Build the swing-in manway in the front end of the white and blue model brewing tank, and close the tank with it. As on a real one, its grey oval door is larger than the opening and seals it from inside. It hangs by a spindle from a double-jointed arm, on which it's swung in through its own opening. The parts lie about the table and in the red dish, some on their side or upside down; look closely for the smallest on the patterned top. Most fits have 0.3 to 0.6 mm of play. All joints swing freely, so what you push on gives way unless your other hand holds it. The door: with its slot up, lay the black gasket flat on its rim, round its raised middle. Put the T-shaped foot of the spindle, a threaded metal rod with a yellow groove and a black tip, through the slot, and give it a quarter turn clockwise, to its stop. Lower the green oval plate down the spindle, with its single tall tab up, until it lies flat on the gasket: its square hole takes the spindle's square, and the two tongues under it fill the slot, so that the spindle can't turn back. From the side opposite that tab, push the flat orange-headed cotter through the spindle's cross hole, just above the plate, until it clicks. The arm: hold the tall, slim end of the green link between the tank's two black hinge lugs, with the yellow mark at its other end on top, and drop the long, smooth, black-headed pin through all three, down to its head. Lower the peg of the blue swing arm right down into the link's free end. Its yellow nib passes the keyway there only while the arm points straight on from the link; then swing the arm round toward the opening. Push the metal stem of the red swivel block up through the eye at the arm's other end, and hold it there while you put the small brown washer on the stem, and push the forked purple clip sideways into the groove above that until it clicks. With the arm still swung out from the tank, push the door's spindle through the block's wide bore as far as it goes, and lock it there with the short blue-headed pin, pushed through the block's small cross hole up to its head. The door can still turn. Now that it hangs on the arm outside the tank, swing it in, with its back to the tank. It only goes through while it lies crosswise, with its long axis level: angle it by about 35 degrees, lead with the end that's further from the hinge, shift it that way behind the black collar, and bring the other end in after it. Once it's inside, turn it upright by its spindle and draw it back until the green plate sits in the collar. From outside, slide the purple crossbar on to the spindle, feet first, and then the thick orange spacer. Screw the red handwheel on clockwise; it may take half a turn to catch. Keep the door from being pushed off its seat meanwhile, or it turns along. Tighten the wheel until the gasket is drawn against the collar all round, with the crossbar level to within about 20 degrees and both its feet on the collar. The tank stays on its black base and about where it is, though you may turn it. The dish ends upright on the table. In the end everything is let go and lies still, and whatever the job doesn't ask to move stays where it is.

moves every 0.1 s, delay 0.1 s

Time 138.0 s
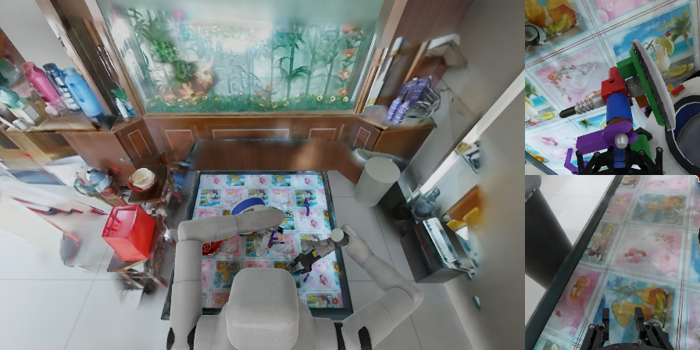C551 R538789342428560464465513593031e619720300 L515777386510596527407500537011e440692338

R513505496516484486500e503479506
R513505495516484485500e503478505
R514504497517484485500
R512503497516485487500
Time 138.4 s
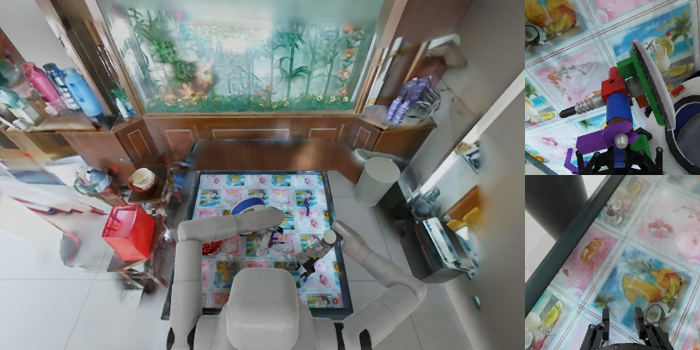C551 R544793339453581466445503584031e620714301 L515777386510596527407500537011e440692338

R512505495514485487500
R511505495513487488500
R509504495512488489500e501485503
R508504496510490491500e500484504
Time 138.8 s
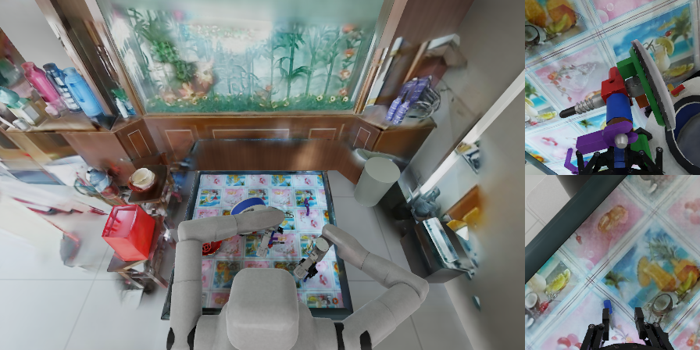C551 R549796338476594477429500571031e621710302 L515777386510596527407500537011e440692338

R508502498509491492500
R506501499508493493500
R504502497506494494500
R504502497504495496500
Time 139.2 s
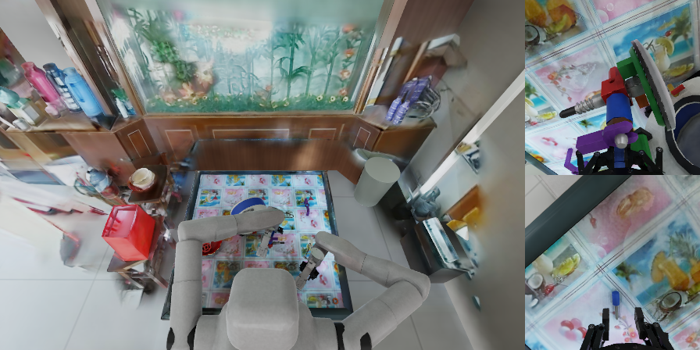C551 R552797337490599487421500562031e621706303 L515777386510596527407500537011e440692338

R502501497502497498500e498488505
R502501498e498488505
R502498503
R500499502
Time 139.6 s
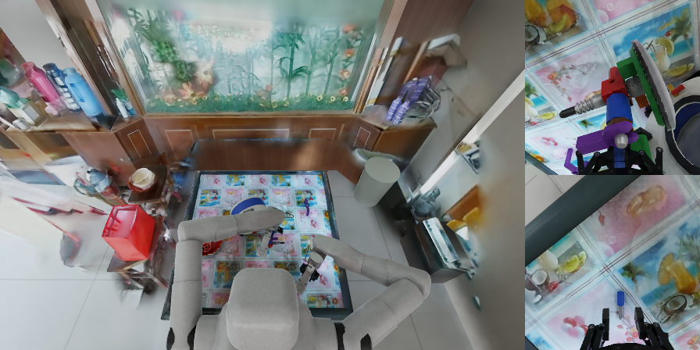C551 R553797336493599489419501559031e620704304 L515777386510596527407500537011e440692338

hold
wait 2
R500510499500500500493
R499518499500500500493
R500520496499500499495
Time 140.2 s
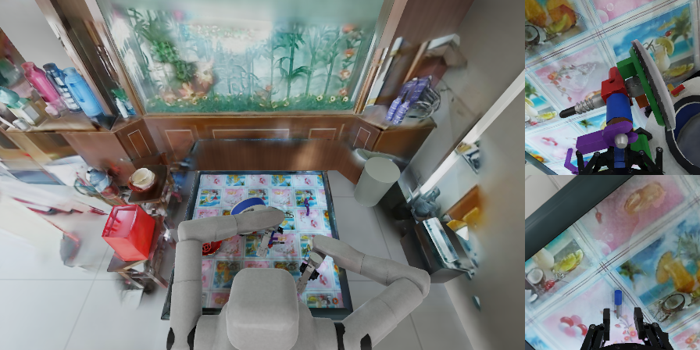C551 R553799337493599490419500558028e620704304 L515777386510596527407500537011e440692338

R500513496
R500511497
R500511498e496497505
R501511498e496496506
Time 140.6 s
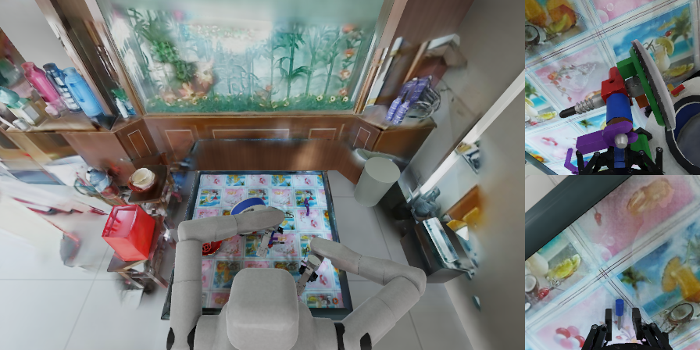C551 R552805336493599490419501558025e619706306 L515777386510596527407500537011e440692338

R501507501
R500507501
R500506499
R501507498500501500493
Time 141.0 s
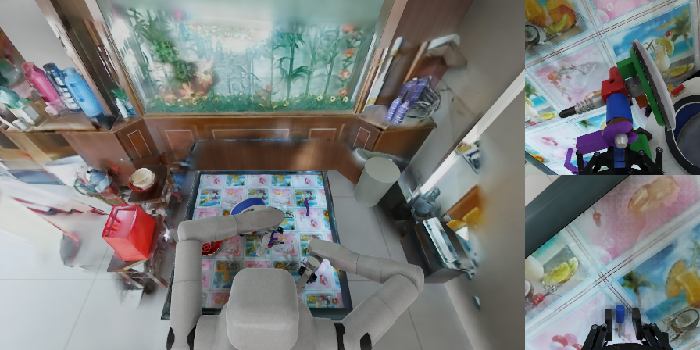C551 R552808336494599490419501558025e617705308 L515777386510596527407500537011e440692338

R500507498500501500493
R501505498499500500492
R500502498499500500495e498497503
R500501499e499496502
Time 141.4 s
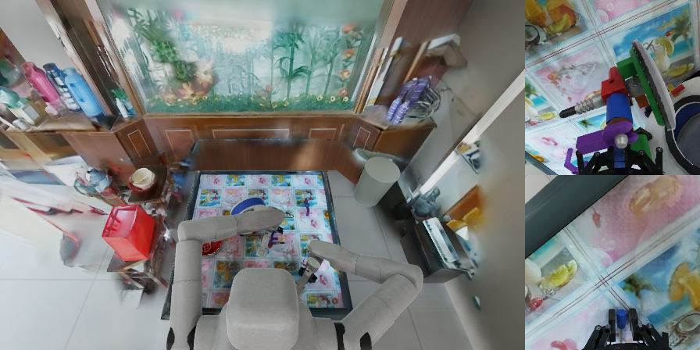C551 R552809335493599489419501559016e617706308 L515777386510596527407500537011e440692338

hold
hold
hold
R501500500500500500486
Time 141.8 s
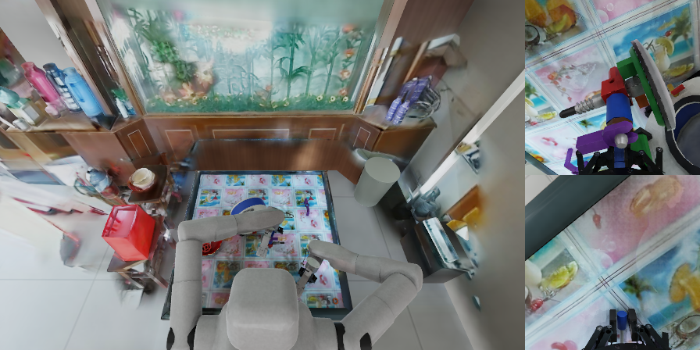C551 R552810335493599489419501559015e617705308 L515777386510596527407500537011e440692338

R501500500500500500486
R500500500500500500491
R500500500500500500491
R500500500500500500491
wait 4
R500488500
R500475500
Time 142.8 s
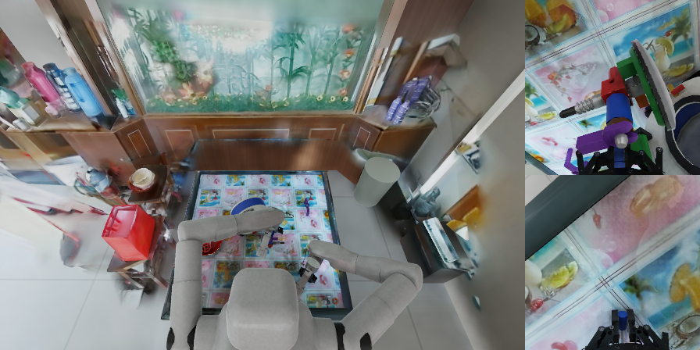C551 R552809335494599489419501559010e617705308 L515777386510596527407500537011e440692338

R492476506503498506491
R485483510506496512491
R480487510507494517491
R475488511508492521491
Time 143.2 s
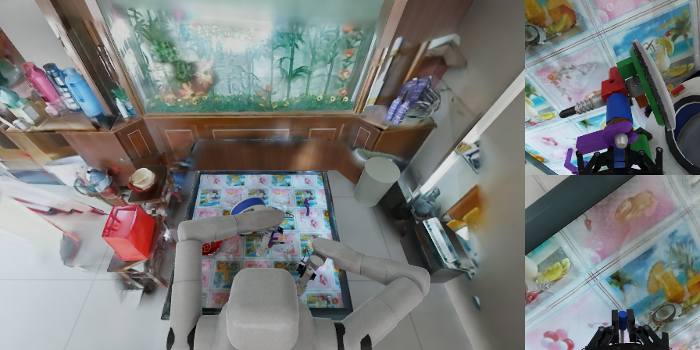C551 R547801337482598494417488554010e620702304 L515777386510596527407500537011e440692338

R474489512508492522491
R475491511508492522491
R475491511508492522491
R475492510507492522491
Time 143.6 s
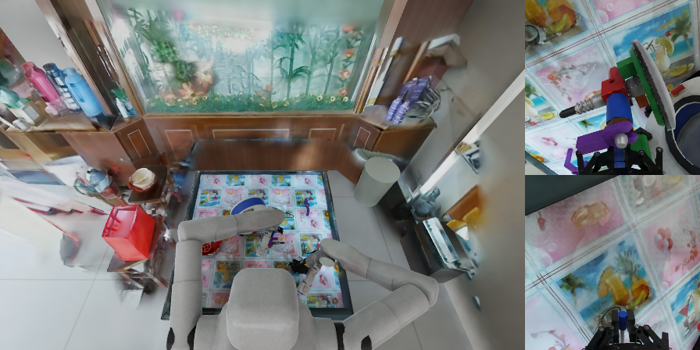C551 R535795343451587503420454539010e623703298 L515777386510596527407500537011e440692338

R475492511507492522491
R475492511508492522491
R474493509507492521491
R475495508506492520491
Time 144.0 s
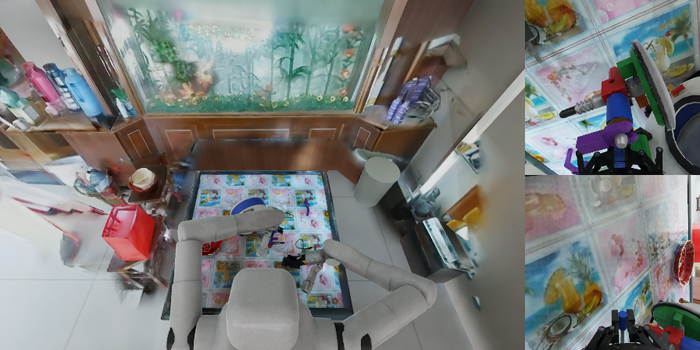C551 R523790349425566506437425521010e622707299 L515777386510596527407500537011e440692338

R478496508506493517491e490522510
R480496507505494516491e489523509
R481497505504495514491
R484499504503495512491
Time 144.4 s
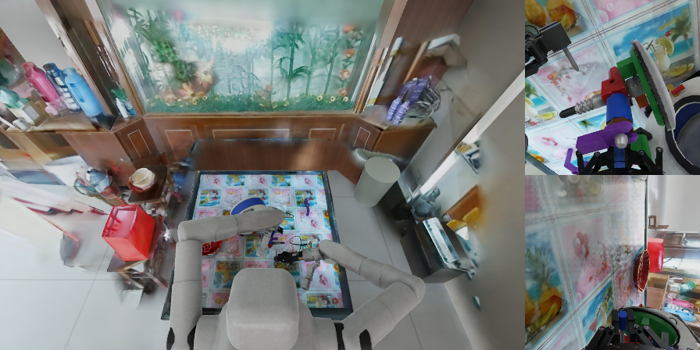C551 R514787353410544503456410506010e619715303 L515777386510596527407500537011e440692338

R486498503503496510491
R489499503502497508491
R492499502502498506491
R494500502501498504491
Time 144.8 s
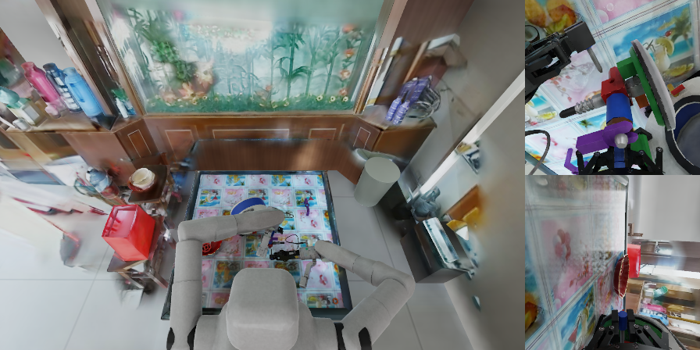C551 R509785355405531500469405499010e615719307 L515777386510596527407500537011e440692338

R497501501
hold
hold
hold
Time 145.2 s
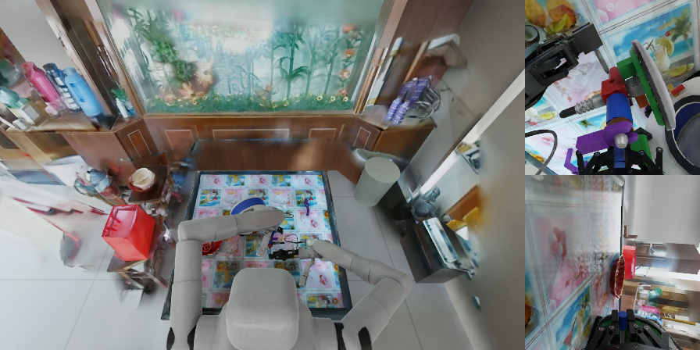C551 R508785356404528499472404498010e613721308 L515777386510596527407500537011e440692338

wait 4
R500500502
R500500505
R500500506
R499499507
R499498507
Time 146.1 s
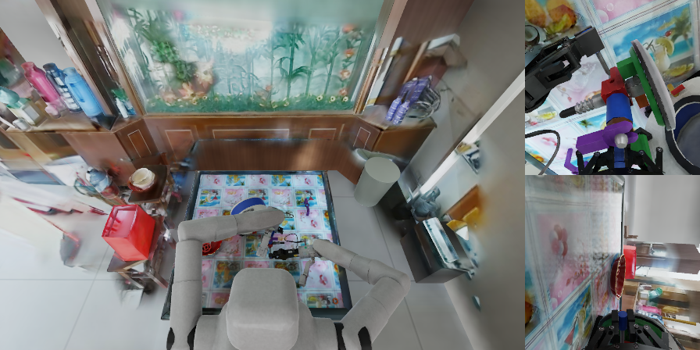C551 R508786357404529498471404499010e613721309 L515777386510596527407500537011e440692338

R499498508
R500498509
R499498509
R500499509
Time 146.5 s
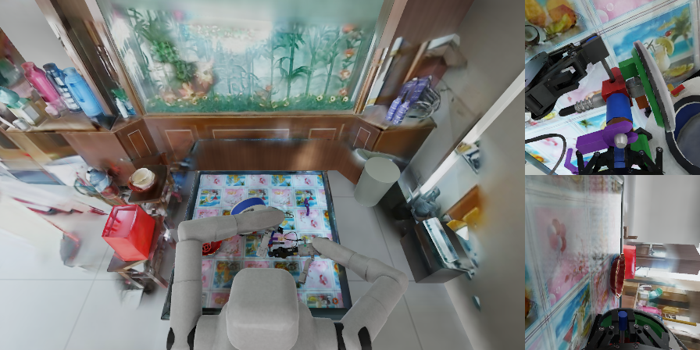C551 R508786359404528497472404499010e611721310 L515777386510596527407500537011e440692338

R500500500500500500491
R500500500
hold
hold
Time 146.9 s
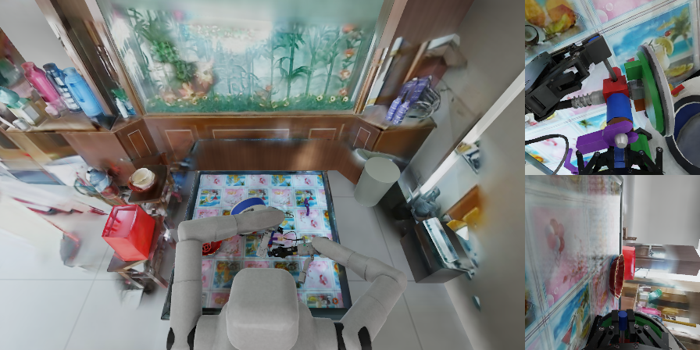C551 R507785359404528497472404499010e611722311 L515777386510596527407500537011e440692338

hold
R500500500500502500491
R500500499500503500491
R499501497500506500491
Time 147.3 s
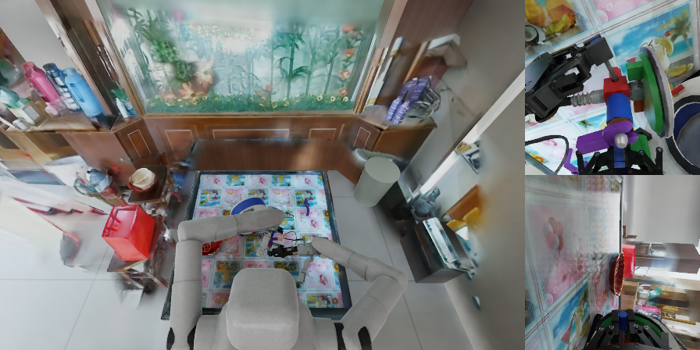C551 R507785359404528499472404500010e611722310 L515777386510596527407500537011e440692338

R498501498501509500491
R498501497500510500491
R498500498500510500491
R498500498500508500491
